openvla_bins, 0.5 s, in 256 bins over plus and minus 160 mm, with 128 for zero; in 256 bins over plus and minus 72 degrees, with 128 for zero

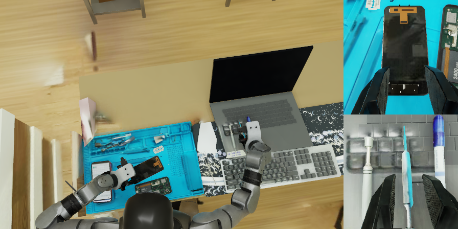R 293 85 1093, -9 -30 95, 99 -13 6, 29. L -140 230 1049, 60 -4 80, 45 84 -29, 36. Camera 1107, 0 -31 -95

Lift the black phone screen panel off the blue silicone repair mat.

129 122 108 128 128 128 94 128 133 145 128 128 128 109
